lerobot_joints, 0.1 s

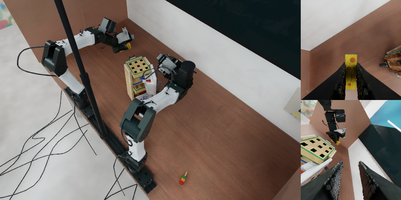R joints 10 91 69 19 -67 -45, 382 -21 358, 22 97 -3, 73 -14 67, 36. L joints 12 76 63 -33 10 38, 373 298 238, 71 -3 -70, -36 -87 -33, 22. Camera -168 -549 1070, 38 44 -81, 76 -65 0
{"right_j1.pos": 10.2, "right_j2.pos": 91.3, "right_j3.pos": 68.8, "right_j4.pos": 18.8, "right_j5.pos": -67.2, "right_j6.pos": -45.4, "right_grip.pos": 40, "left_j1.pos": 12.3, "left_j2.pos": 76.3, "left_j3.pos": 63.5, "left_j4.pos": -33.3, "left_j5.pos": 10.3, "left_j6.pos": 37.6, "left_grip.pos": 24}

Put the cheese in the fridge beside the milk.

{"right_j1.pos": 11.0, "right_j2.pos": 93.1, "right_j3.pos": 68.7, "right_j4.pos": 19.3, "right_j5.pos": -64.9, "right_j6.pos": -44.4, "right_grip.pos": 41, "left_j1.pos": 9.1, "left_j2.pos": 74.8, "left_j3.pos": 67.2, "left_j4.pos": -36.0, "left_j5.pos": 13.1, "left_j6.pos": 43.5, "left_grip.pos": 0}
